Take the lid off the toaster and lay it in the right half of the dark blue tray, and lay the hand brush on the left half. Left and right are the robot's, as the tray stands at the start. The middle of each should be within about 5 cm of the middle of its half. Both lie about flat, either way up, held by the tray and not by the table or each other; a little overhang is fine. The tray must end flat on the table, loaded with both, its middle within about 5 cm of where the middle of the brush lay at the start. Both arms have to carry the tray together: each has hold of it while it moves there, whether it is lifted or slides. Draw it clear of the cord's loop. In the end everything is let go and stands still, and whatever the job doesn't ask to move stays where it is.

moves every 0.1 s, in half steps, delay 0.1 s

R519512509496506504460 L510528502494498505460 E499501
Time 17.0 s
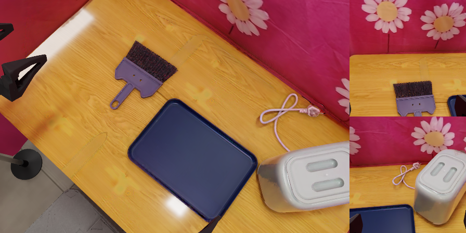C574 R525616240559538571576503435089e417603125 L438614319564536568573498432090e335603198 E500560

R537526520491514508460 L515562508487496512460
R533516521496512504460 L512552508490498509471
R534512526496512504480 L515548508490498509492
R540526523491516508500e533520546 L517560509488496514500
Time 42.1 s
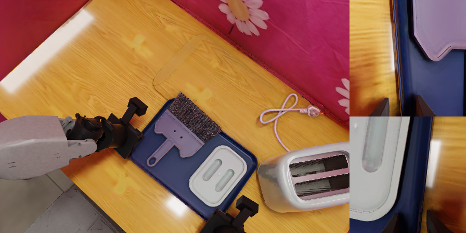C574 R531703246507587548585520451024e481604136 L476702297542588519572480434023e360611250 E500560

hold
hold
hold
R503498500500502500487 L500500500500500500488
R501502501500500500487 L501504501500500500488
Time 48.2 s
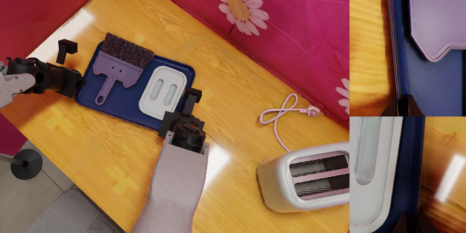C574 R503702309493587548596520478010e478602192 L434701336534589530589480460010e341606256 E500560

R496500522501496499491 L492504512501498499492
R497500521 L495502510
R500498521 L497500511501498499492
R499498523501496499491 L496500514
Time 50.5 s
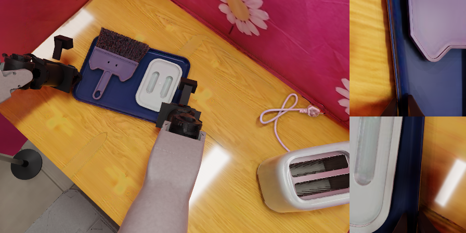C574 R501703315491587549596520482010e477599200 L431703340533589532590480462010e341606256 E500560

R500500500500500500515 L501500499500498500515
L495506497
L492508494
L495506494
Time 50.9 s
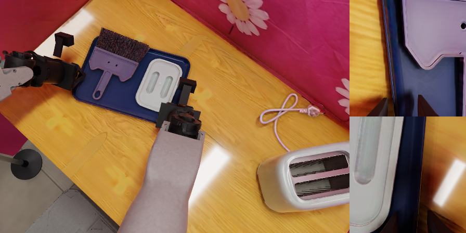C574 R500703315492587548597519482025e477599199 L432701341534588533590479461026e341606256 E500560

L496504496
R503480489 L489482488
R504458478 L481462482
R495440464 L472442469
R500444441 L461434462
R490436426 L449422452
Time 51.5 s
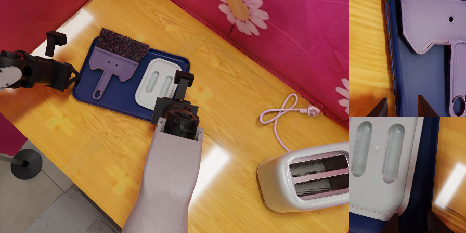C574 R498692314491586550597520484025e479602189 L429693338534588533590479462026e335605252 E500560

R476424422 L444416440
R480450451 L461450457
R491488478 L481488479
R502506493 L494504500
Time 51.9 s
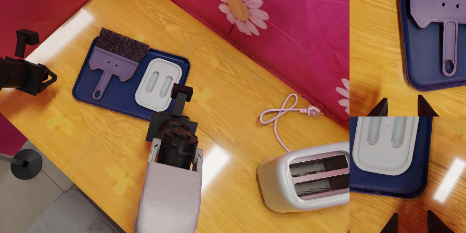C574 R497681301491587549597520483025e480606172 L420680330534588533590480463026e322602245 E500560

L503498503
hold
hold
hold
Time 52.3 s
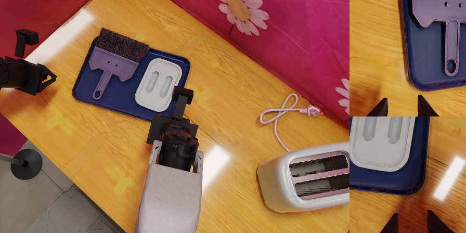C574 R497682301491587549596520482025e480606172 L420680330533588533590480463026e322602245 E500560

hold
hold
hold
hold
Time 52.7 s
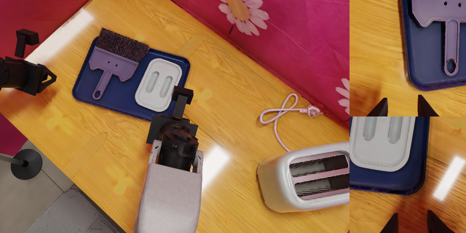C574 R497682301491587549596519482025e480606172 L420680330533588533590480462026e322602245 E500560

hold
hold
hold
hold
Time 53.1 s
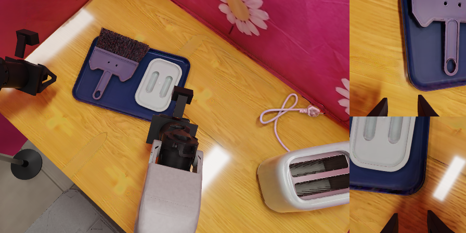C574 R497682301491587549596519482025e480606172 L420680330533588533590480462026e322602245 E500560

hold
hold
hold
hold
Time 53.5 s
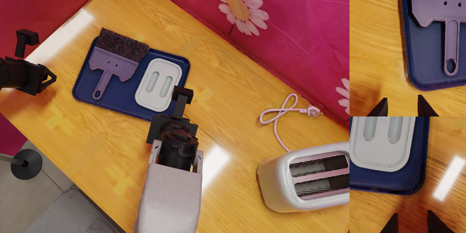C574 R497682301491587549596519482025e480606172 L420680330533588533590480462026e322602245 E500560

done
